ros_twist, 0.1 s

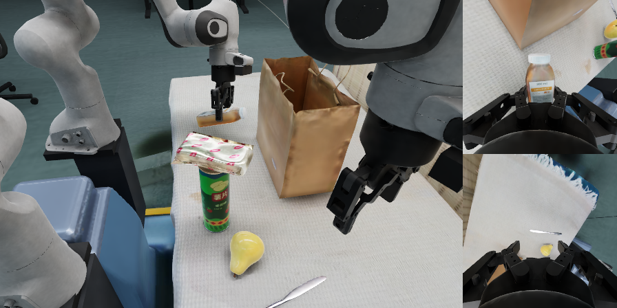R 538 -371 318, -1 0 -100, -89 -45 1, 85. L 411 223 82, -7 -37 -93, -47 -81 36, 53. Camera 330 -603 636, 10 75 -65, 99 -13 0

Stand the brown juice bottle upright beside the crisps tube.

right_twist: {linear: {x: 0.000, y: 0.000, z: 0.000}, angular: {x: 0.00, y: 0.00, z: 0.00}}
right_gripper: {position: 0.085}
left_twist: {linear: {x: -0.059, y: -0.072, z: 0.033}, angular: {x: -0.71, y: -0.70, z: -0.51}}
left_gripper: {position: 0.014}
